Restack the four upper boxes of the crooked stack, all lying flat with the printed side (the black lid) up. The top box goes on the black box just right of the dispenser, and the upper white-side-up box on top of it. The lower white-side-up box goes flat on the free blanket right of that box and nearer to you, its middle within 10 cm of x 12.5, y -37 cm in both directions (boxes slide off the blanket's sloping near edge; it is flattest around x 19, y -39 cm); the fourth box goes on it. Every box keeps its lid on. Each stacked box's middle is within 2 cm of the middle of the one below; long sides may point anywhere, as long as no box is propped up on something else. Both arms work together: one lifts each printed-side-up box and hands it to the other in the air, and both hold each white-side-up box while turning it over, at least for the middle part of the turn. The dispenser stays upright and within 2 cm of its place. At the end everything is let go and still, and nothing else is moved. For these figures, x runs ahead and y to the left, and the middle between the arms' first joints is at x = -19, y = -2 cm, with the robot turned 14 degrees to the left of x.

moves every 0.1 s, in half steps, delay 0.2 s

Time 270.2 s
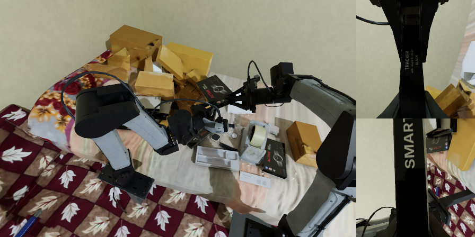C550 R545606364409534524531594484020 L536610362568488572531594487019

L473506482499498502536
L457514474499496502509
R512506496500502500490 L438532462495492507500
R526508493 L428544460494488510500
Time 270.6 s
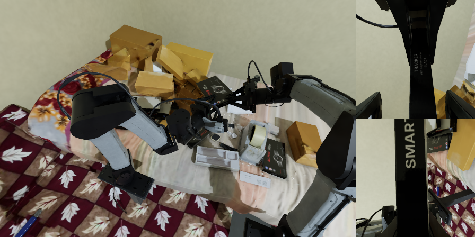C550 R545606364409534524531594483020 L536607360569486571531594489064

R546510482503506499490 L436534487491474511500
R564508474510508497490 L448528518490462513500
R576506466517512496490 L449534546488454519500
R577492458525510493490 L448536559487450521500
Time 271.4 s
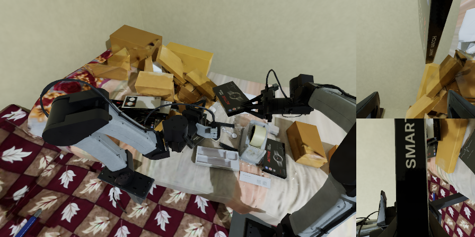C550 R561611358413535533531593483019 L525613359555499584517598490065

R548514466515506489490 L442534548490468515500
R544520460513506490490 L437544550489470517500
R545522458511506489490 L435546549489472517500
R544522460509506489490 L430546545488476514500
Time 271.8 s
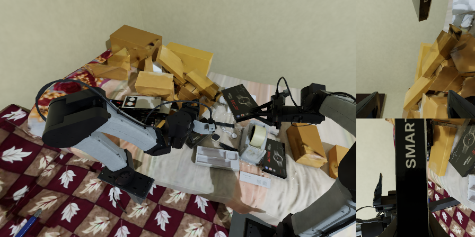C550 R569615353415536539533593486019 L518619367542509590505599488065

R544520460509506489490 L427554542483478515500
R546522456509508489490 L423556542481480514500
R533514466509506489490 L442548526485488509500
R533510466511506489490 L441548524485490505491
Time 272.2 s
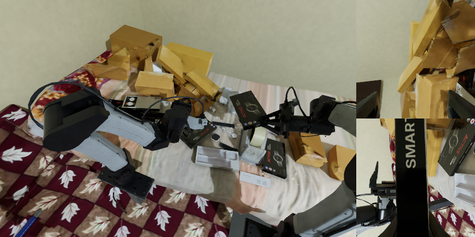C550 R577620347418538544535593485019 L508625375529519594495598482065

R537508461511506489490 L431554526481490505491
R548512455511510489490 L416564531477488508495
R536508465509506489490 L437556518481494505500
R535506467512508487490 L439548518482494501500
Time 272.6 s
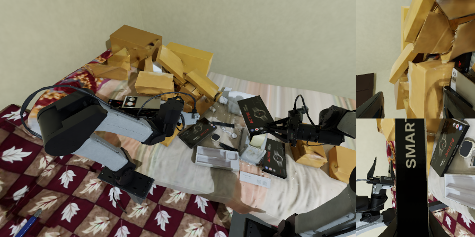C550 R583623342422539549537592485019 L499629382522525594493597476057

R538504464514508486490 L432544524483494500500
R549504457514512486490 L418542532483490500500
R537500467513508488490 L442540515485496500500
R534502469513508488490 L445532514487496499500
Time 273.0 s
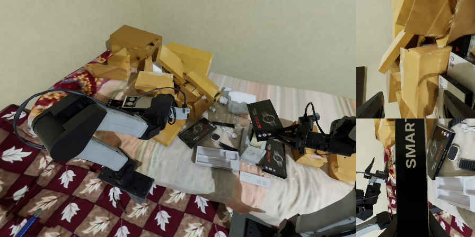C550 R590625337427540556539591486019 L489632389516530594495595470057

R539502466514510486490 L438524520490494498500
R550502462514514486490 L423518530493490497500
R536498469513510488490 L445516519493492497500
R533504470513508490490 L447512520496494499500
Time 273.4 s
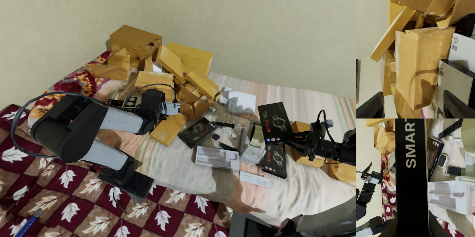C550 R598626333433540563543590488019 L478633394512533593498594467057

R536508469513508490490 L438506525499492497500
R546514467512512492490 L423504531501488498500
R533512477509508493490 L445508523498492499500
R526526478506508500490 L444516516496492499500
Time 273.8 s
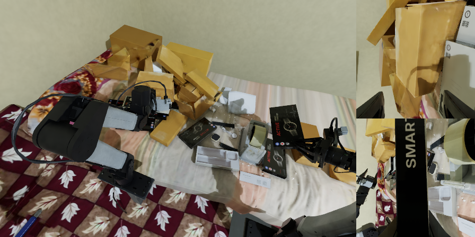C550 R606627329440540570547588490019 L467632399507533594500595467057

R528538479505508504490 L434522514496488500500
R534550475501510507490 L417526514497484501500
R525538482502508505490 L441524508496490500500
R517542485501506507490 L443536497494490500500
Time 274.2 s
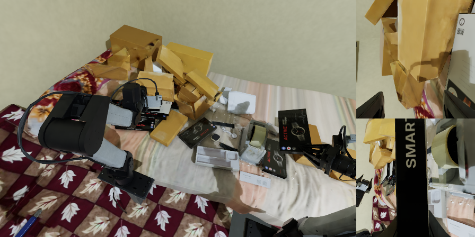C550 R612631325445539574547588489019 L456632403501531595501595469057

R512550487500506511490 L437546490491490501500
R513562484498506516490 L423560482489486500500
R506546485498504514490 L444562478487490499500
R498546488498504514490 L457580463482494497500
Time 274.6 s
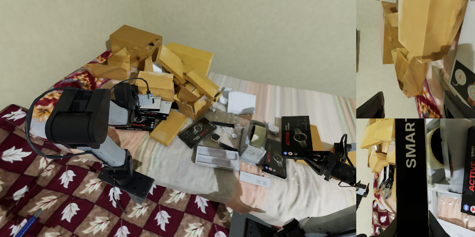C550 R615638323447538576544589487019 L445632405494529596501596471057

R493552491497502514490 L457592451480494496500
R490562487494504519490 L452600442477492497500
R490550487495504517490 L467588448478494495500
R489546491496502516490 L479582457479496494500
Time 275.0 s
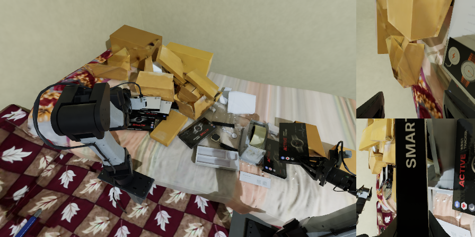C550 R616647322445536576538591484019 L436638402489530595501595470057

R489544496497502514490 L484578464481496493500
R487546495497502514490 L484582464481494493500
R483540495494502515490 L487578462481494493500
R484528496495502513490 L493566465481494493500
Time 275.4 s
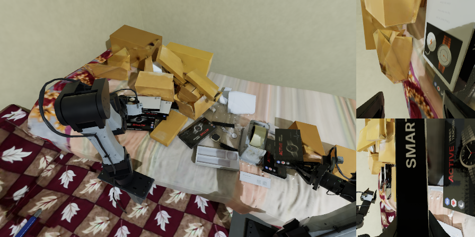C550 R615654321444535575533593481019 L432646400488535593501594465057

R486522497497502512490 L494556472484496491500
R488520497498502510490 L496550479488496493500
R487520499498502510490 L496550483488496493500
R486520498498502510490 L497546486488496493500
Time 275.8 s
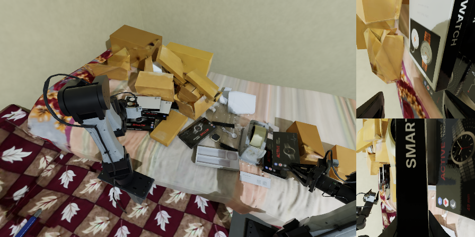C550 R615659321444535575531593480019 L430651399488538592502593462057

R485520500497500512490 L495540491490496494500
R483516500497500512490 L494530493494494493500
R485512500499500508490 L494526493494494493500
R487508501500500506490 L493526491494494493500
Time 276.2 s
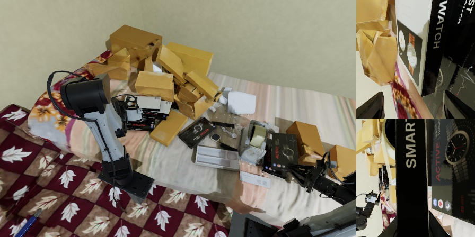C550 R614661321444534575529593479019 L430655399488540591502591460057

R486506498499500508490 L493524491494494493500
R486506498499500508490 L494522487494494493500
R487506499499500508490 L494520487494494493500
R487506499499500508490 L494520487494494493500
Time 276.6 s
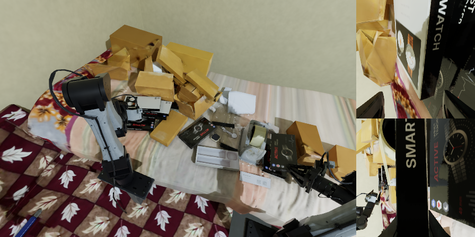C550 R614662321444534576529593479019 L430656400488540591502592460057

R486506498499500508490 L494520487494494493500
R486506498499500508490 L495520485494494493500
R486504498499500508490 L495520485494494493500
R486504498497498507490 L496518488494494493500
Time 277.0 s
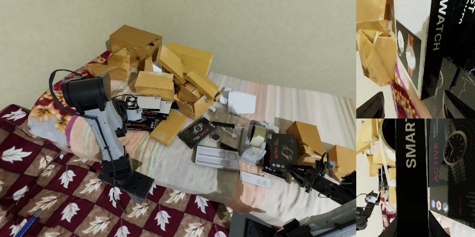C550 R614662321445534576529593479019 L430656400488540591502592460057

R486504497499498508490 L496516488494494493500
R488504497500498506490 L496516488494494493500
R490504498 L496516488494496493500
R490504498 L496516488494494493500
R490504498 L496516488494496493500
R490504498 L496516488493496495500
R490504498 L496516488493496495500
R490504498 L496516488495496496500
R492502499 L498514488496496494500
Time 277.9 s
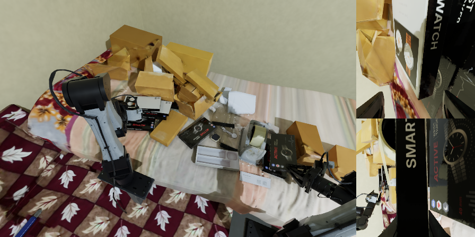C550 R614662321444534576529593479019 L430657400488541591502591459057

R496500500 L498514488495496496500
L496514488495496496500
L498514488495496496500
L498514488495496496500
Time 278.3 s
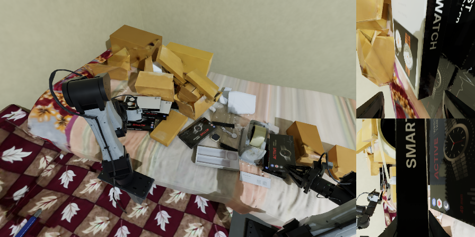C550 R613663321443533575527594479019 L430657400488541591502591459057

L496514488495496496500
L498514488495496496500
L498514488495496496500
L496514488495496496500
R499508504497502501490 L496518488494494493500
R498514506 L496522490493492491500
R498524510 L499524497493492491500
R497530512495502507490 L500524506492494493500
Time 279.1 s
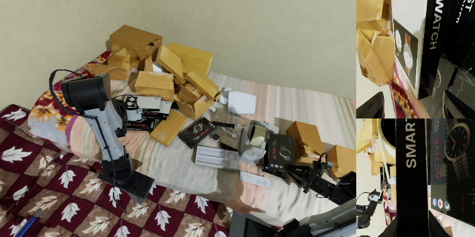C550 R613663322443533575528594479019 L430657400488541591503591459057

R491534505491500505534 L497526518492494493500
R488532497486498503534 L495530524491494494500
R494516498486498486524 L497534529491494494500
R496504499485498472500 L499534530493494495500
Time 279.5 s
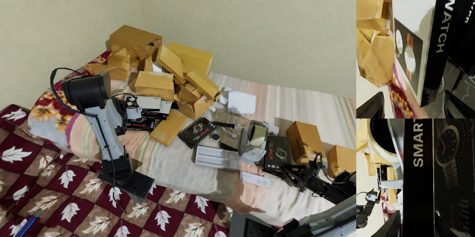C550 R612667323443533575527594479040 L429657403488541590504591459057

R498500495479500466500 L498532527493494495500
R504498491473502459500 L497530525493494495500
R522504472474514468500 L498522510495494496500
R538506453476524475500 L500518496496496499500
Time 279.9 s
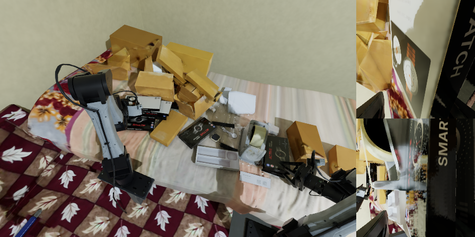C550 R611668324446542573540589478052 L429660410489541590504591459057

R547504437480528485500 L500498478504496501460
R554500429485532490500 L497478469512498503460
R548476440496528490500 L498478462511498504465
R536456448500522489500 L500482461507498503481
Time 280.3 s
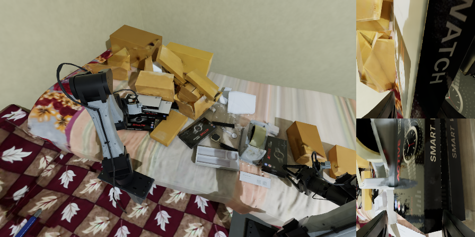C550 R615668319458553574545583467052 L428658412489537592503593463028

R514438476509508482500 L500478463506500502482
R497430497515496474500 L499474465504498500482
R476434516523488468500 L502462458503500497482
R468440526529482466500 L505452450
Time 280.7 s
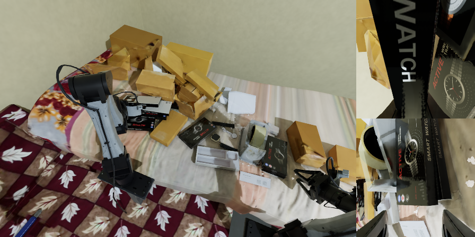C550 R620661313467552579545582465052 L428655408488532594499594467019

R456448530530480469500 L526448452501510492490
R456450530532478470500 L548446461503520488490
R453450526533480472500 L567450478502530484490
R454450524533480472500 L577452490503536482490
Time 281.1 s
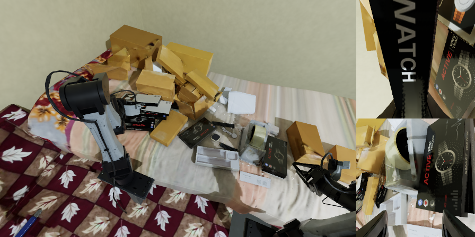C550 R614651317466544583560578483052 L430647403491531594498595468019

R464464514523486481500 L561466494504528484490
R463464511525486482500 L569468495503530482490
R458462513528484479500 L577468490499534480490
R446452515532480474528 L588460484500540478490
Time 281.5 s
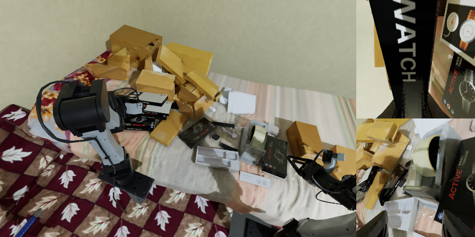C550 R608644321462534586571571503052 L438641401506531595499595469019

R441450513533478477528 L592452481503542477490
R441452508531478478514 L593452473503542475490
R439456506529478482500 L594454465502544475490
R460470503518486488500 L567466473500532478490
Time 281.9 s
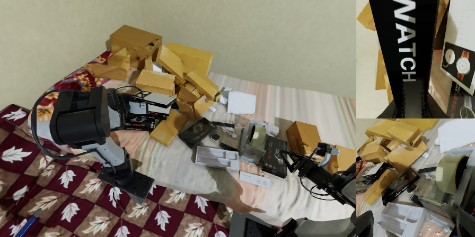C550 R599636325455523586579555527080 L450637399526532591500594467019

R461474501515488489500 L565466466498532478490
R456472502519486484500 L570464459496534477490
R463476500516490487500 L562464464499530480490
R461476500516490487500 L562464458499532480490
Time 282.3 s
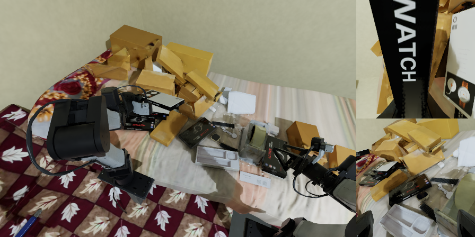C550 R591630326446515583580541544080 L460632394544529585502594467019

R457474500517488483500 L566468449494534478490
R463478500513492488500 L558470457495528481490
R463476500517492485500 L559468450495530481490
R459476501519492484500 L562472443493534480490
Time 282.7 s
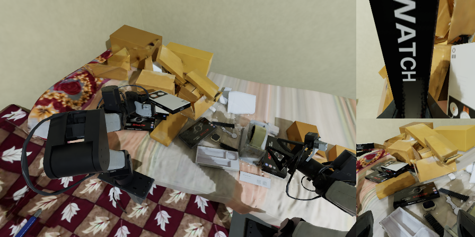C550 R584625327439510578578525558080 L468627388558525578503595468019

R468480500516494487500 L552474450495530481490
R465478501516494487500 L555474443493532480490
R461474501520494487500 L559478433489534480490
R467478502518496488500 L550482440490530483490
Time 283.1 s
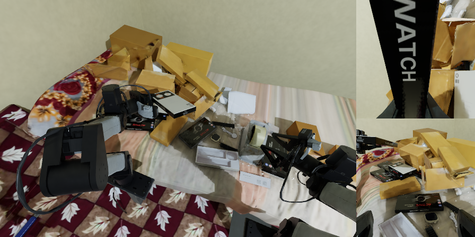C550 R577620327432507573573509568080 L476621382570519569504595469019

R468478500517498490500 L550484436488532482490
R463472500522498487500 L552486430484534481490
R471474501520500489500 L546490439485530483490
R471474501521500491500 L546492434483532484490
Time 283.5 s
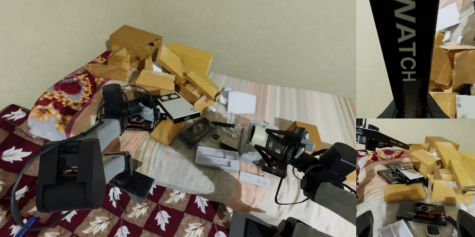C550 R569616326425503566565492575080 L484616374581514557505595469019

R467470502526498489500 L546494428480536485490
R475478503520502493500 L538494438482530486490
R474476500520502493500 L539490436484532487490
R468470498527498492500 L542488428481534488490
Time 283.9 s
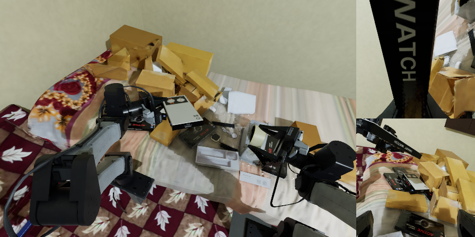C550 R561610324418499558556475579080 L491611365590509543505595468019

R476472501525502493500 L535494441482528491490
R475470498526500493500 L532490435480530490490
R469464496533498492500 L534486432480534492490
R477468499528500494500 L528492442481528493490
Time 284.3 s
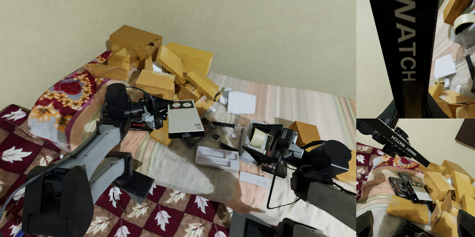C550 R554607322413497550547462580080 L496607356596505528505595468019

R477466497530500495500 L527486440481530493490
R474460494535496493500 L528480431483534495490
R481466499528498494500 L521486442483528495490
R478462495533496494500 L520478439484530496490
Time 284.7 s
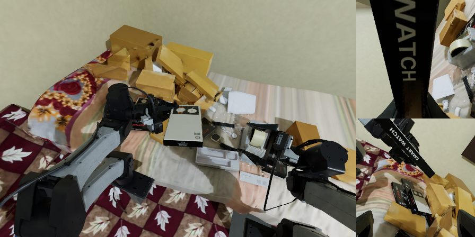C550 R548604319409495541538448577080 L501603346599502511503594465019

R473456491540492492500 L521472433484534496490
R479460494535494495500 L518478445486528498490
R479462494534494496500 L516472440487528499490
R474462490536492495500 L517470431487532499490
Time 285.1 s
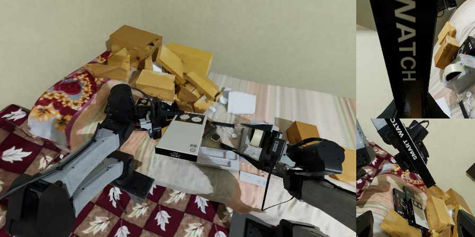C550 R543601316405494531527435570080 L505600336600499493498593463019

R480466496529494497500 L512476442487526499490
R479462494536494497500 L515476446487526501490
R474460490538492498500 L521474442487526501490
R481464494532496500500 L518478455489520500490
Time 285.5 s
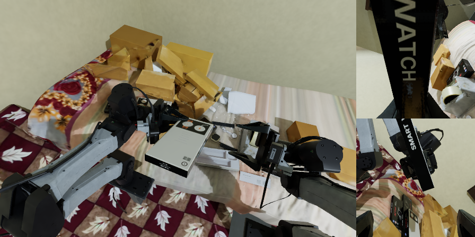C550 R538598312402494521518423562080 L507596326597497477494593463019

R481466499530500501500 L526486472489512500490
R478464500529502503500 L535492484488506502490
R483464504526504504500 L533496494488500504490
R488462508524508505500 L536498508490492504490
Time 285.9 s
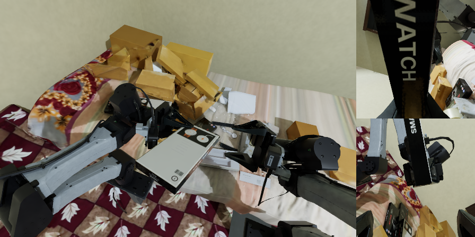C550 R534596309401495511510415552080 L510592316592496461489593464019

R490468515515512506500 L536498512492490503490
R489468517512514507500 L538502513492488503490
R493466519514516508500 L531504515492488503490
R494466521514516508500 L526500515495488502490
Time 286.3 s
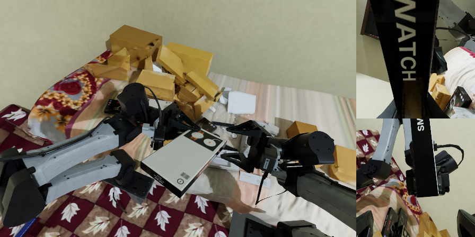C550 R530596307400496506507413548080 L515592314591496458487592463019

R494468521510516508500 L524498514496490500490
R493468523508516507500 L526498510496490500490
R493468523508516507500 L527500509495492502490
R497468523510518508500 L522500511495492502490
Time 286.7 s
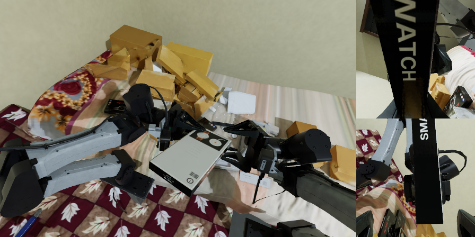C550 R528595307400495505507412546080 L518593315591496460487591462019

R498470521508518507500 L517496511496490500490
R500470522506516507500 L515496510496492500490
R501470520506516507500 L511496509496492500490
R503470520506516507500 L509498510496492500490
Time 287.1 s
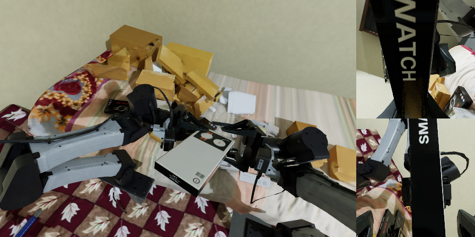C550 R527595308400495506507411545080 L520593315592496460487591461019

R503472520506516507500 L508498507496494500490
R503472520506516507500 L508498507495494502490
R503472519506516507500 L508500507495494502490
R503472519504516506500 L508500507495494502490
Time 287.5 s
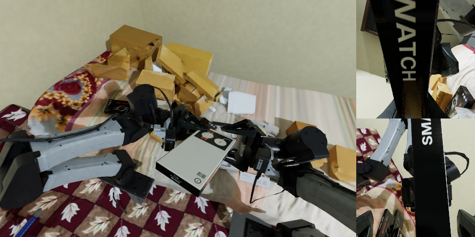C550 R527595308400495506507411545080 L520593315592496461488592462019

R503472519504514506500 L508500507495494502490
R503472519506514507500 L508500507495494502490
R505472519506514507500 L508500507495494502490
R505472519504514506500 L506500507495494502490
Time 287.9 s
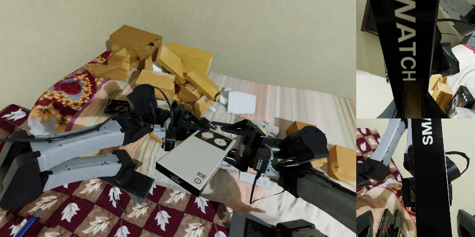C550 R527595308400495506507411545080 L520593315592496461488592462019

R504474521504514506500 L504498506495496502490
R504474521504514506500 L501498503
R504476521502514505500
R504476521502514505500
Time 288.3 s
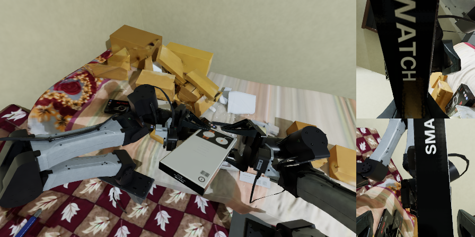C550 R527595308400495506507410544080 L521593316593495463489591461019

R503476519504514506500
R503474519504514506500
R503474519504514506500
R503474519504514506500
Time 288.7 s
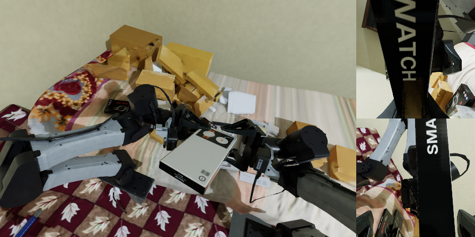C550 R527595308400495506507411544080 L521593316593496463489591460019

R503474519504514506500
R503474519504514506500
R504478517502514505500
R503486514500510504500
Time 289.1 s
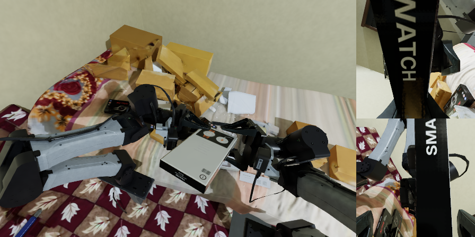C550 R527594308400494507508410543080 L521593316593496463488591459019

R503492510499506504500
R501496507
R501498507
R501500507
